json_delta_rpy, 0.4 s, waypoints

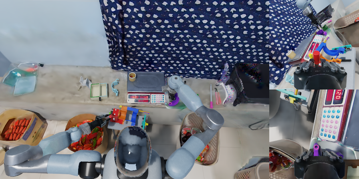R 570 -289 100, 4 -7 -100, 98 18 3, 24. L 382 192 159, 61 -73 -30, -70 -33 -63, 23. Camera -88 -12 1334, 52 2 -85, 4 -100 0

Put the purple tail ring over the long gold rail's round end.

{"right": {"position": {"x": 8.7, "y": -17.5, "z": 3.9}, "rotation": {"roll": -6.0, "pitch": -0.1, "yaw": 1.0}, "grip": 0.25}, "left": {"position": {"x": -6.1, "y": 3.4, "z": -6.5}, "rotation": {"roll": -0.5, "pitch": -2.2, "yaw": 0.0}, "grip": 0.22}}
